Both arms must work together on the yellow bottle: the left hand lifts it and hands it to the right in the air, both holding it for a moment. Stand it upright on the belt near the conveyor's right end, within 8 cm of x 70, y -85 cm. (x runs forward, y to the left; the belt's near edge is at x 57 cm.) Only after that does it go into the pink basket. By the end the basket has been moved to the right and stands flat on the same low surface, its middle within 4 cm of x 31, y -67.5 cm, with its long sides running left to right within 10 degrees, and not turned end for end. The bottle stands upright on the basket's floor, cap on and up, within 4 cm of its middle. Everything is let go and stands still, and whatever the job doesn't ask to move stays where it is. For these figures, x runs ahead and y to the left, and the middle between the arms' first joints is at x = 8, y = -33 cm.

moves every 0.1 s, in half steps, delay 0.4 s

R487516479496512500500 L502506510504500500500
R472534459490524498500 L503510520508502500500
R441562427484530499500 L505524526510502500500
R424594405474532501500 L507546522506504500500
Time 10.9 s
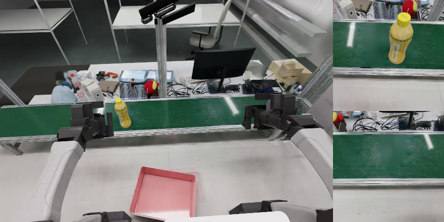C549 R599648360495567574600502504073 L431649352493567573599500510074

R410612394468530503492 L511568518502504500495
R404610394470530505492 L513574521500506502495
R396608392470528507494 L517576523502506502500
R393610387468528507500 L517580527500506502500
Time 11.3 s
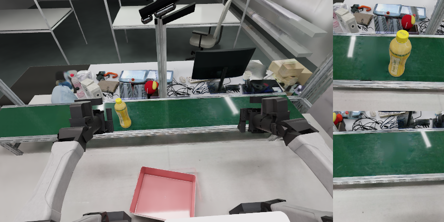C549 R590650354499569573600502499073 L431645358492558581599499510074

R393618387466530505495 L517590525498506502500
R397622386464532502500 L515592523496506502500
R403624388464530500494 L513590519494506502495
R409626388464528498500 L513588519494506502495
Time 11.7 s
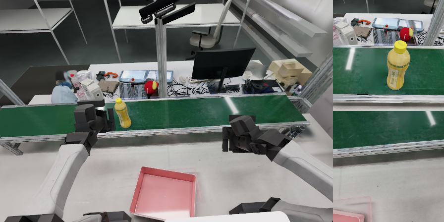C549 R567665333499580559600505495062 L432648366493546588600499508068

R426632401468522497494 L515586517494506502500
R436636413472520497500 L515586513494506502500
R461636430480512493500 L516584509494506502500
R485638439484506489500 L514582507492506502500
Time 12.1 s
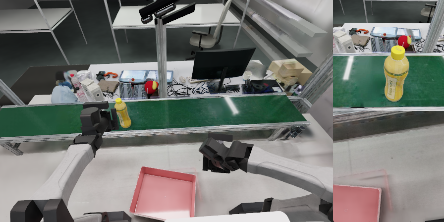C549 R549680318501589546599505488055 L432652372494539592600499507063

R508624454489504486500 L514582505490506502500
R524614463491502484500 L516582503490506502500
R531580473493502486500 L516576495488506501500
R535552475493500486500 L515570487484506501500
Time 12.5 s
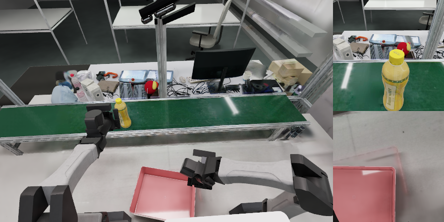C549 R535698307501593538598507482052 L433656377495532594600499506063

R533532481495500488500 L511562484484504499500
R529528481494500490500 L511558486486504499500
R529528481494500490500 L511558486486504499500
R529528481495500488500 L511558486484504499500
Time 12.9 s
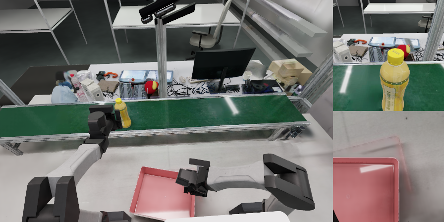C549 R533711304503593536598504482052 L434659380495530595600499505063

R525524485494500490500 L511550486486504499500
R516516491496500494500 L508530490492504500500
R510508494 L506514494
R502502498 L504506498
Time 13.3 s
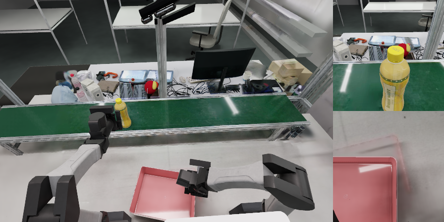C549 R534712303504593536598503481052 L434661379495531595600500505063

hold
hold
hold
hold
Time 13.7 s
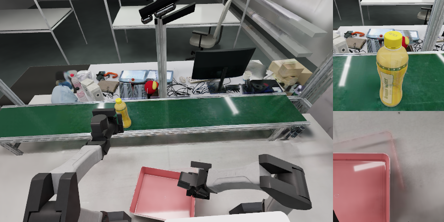C549 R537714302507594534598499481052 L435666378497535594600499504063

R498520500 L498500500500500500511
R498540500 L498500500500500500511
R500560498 L503498532500500500505
R508570494 L507498564
R508566494500502498484 L510488599
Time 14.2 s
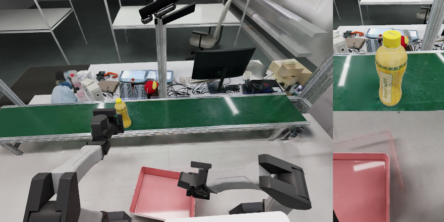C549 R537715302507594534598499481052 L435666378497536593600500503066

R508560494500502498484 L509464614508498500500
R506550496500500498487 L503454610512496501500
R506546498 L498456598512496501500
R506536498500500500489 L495464576510496500500
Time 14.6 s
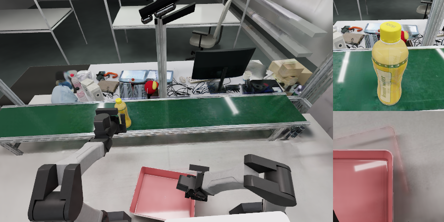C549 R536726301507594534598500481041 L437672384499541591600500502074

R506530498 L493468562508496500500
R504518500 L492468542508496500500
R502508500 L493466530510496500500
L491466520508496500500
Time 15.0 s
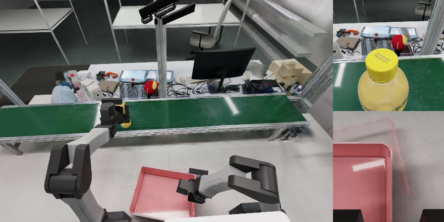C549 R537734301507594534598500481024 L438670398500539592600500501074

L491466520508496500500
L491466520508496500500
L491466520510496500500
L493472514508496500500
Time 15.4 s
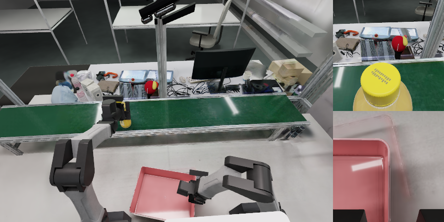C549 R538736301507594533598499481019 L438671402500540592600500501074

L492484508504496500500
L494490506
L496494504
L496500502
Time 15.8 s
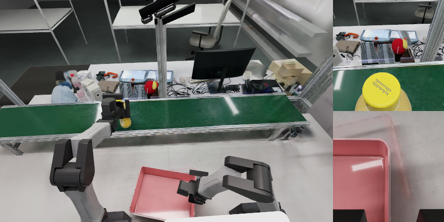C549 R538737301507594534598499481019 L438668403499538593600500501074

hold
hold
hold
hold
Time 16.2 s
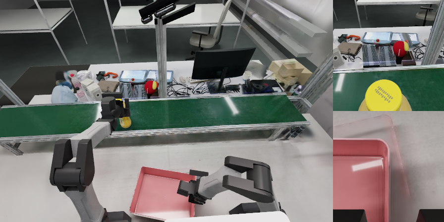C549 R538737301507594534598499481019 L437667404498536593600500502074

hold
R500500500500500500480 L500498500502500500471
R500500500500500498480 L500498500500500500471
R500500500500500498492 L500500498500500500482
L500502498500500500484
L500502498500500500484
L500502498500500500484
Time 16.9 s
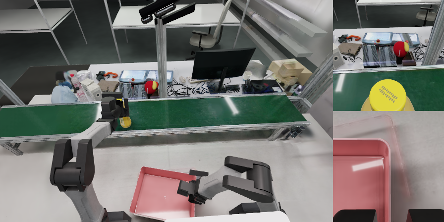C549 R537737301507594534598500481006 L437667404498536593600500502062

R521498521498490498497 L500470496498500500490
R544498542498478496497 L500438496
R579496567496472496497 L508384498500504498490
R609494585496470494497 L516336499508508498490
R626494595498470492497 L557322470518532497490
R628492595498468492497 L597330438522556495490
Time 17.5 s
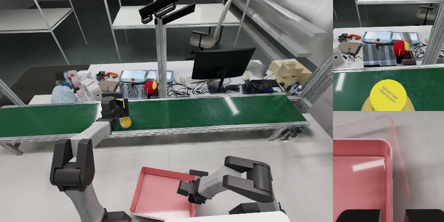C549 R538737302506594534598500482003 L437667404498539592600500502061

R634490590500466494497 L632386403518572497490
R641488580502466496497 L655436388512580499490
R650488560502464496497 L662486371506582500490
R650490548504464496497 L656514366500580500490
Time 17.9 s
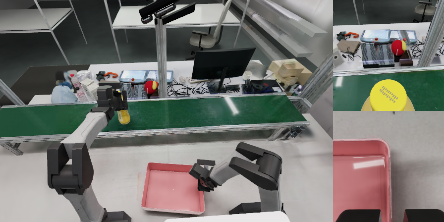C549 R552737316501595532599502490003 L439651402503542591600499497061

R653490532506464496497 L648520364500578502490
R655490521508464496498 L644510364502578500490
R659490517508470494498 L642504360502578500490
R659490519510474494498 L638504360502578500490
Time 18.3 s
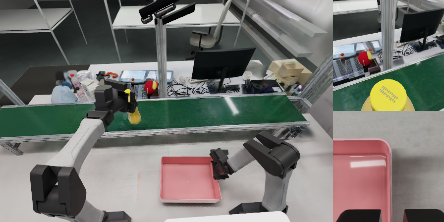C549 R574737328498595530600503497003 L461640387535535587593498463061

R655490521510478492498 L636508360502576500490
R651490520508482492498 L632510359502574500490
R637492526508484490498 L622512365502570500490
R629494529510488490499 L609510372502566500490
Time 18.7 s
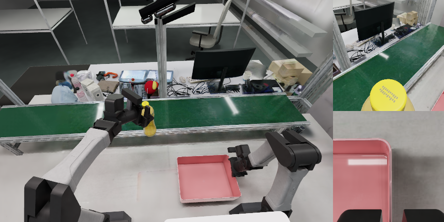C549 R600737331494595530600506502002 L483642369565536567573498431061

R611494525508490490499 L593510386502558500490
R603494522506492492498 L584512397502552500490
R589494522504494492498 L572514417500544500490
R581496517504498490499 L561516432498536502490
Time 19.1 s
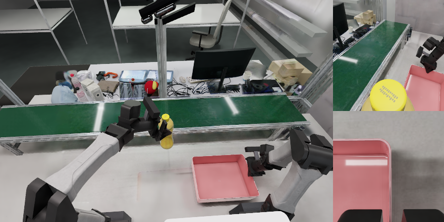C549 R622736332494595531600506503002 L505643350585535540543498410061

R557494516504498490499 L538510458498524502490
R540494512504498492499 L521494475502516498490
R530494511504496492498 L509486486504510496490
R528496511504498492498 L507486486504508496490
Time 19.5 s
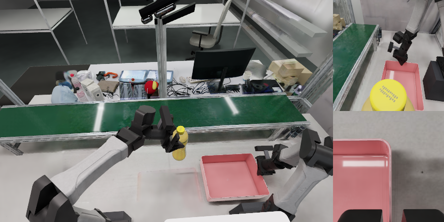C549 R636737333493595531600506503002 L520645335592536516518497402061

R528496511504498492498 L506486488504508496490
R528496511502498492498 L506486488504508498490
R524496511502498492498 L506488488502506498490
R516496509502498494498 L504490490
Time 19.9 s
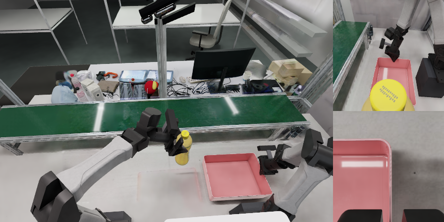C549 R638737333494595531600506503002 L522646333592537512514497401061

R510496504 L500496494
R508498502 L498498496
R506498502
R506498502
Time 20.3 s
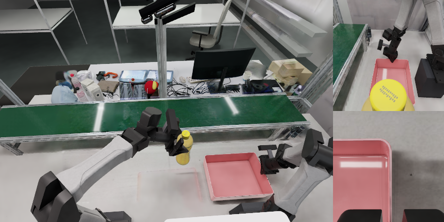C549 R640736334494594532600505504002 L523645332593536510512498401061

R504498500
hold
L500496500
hold
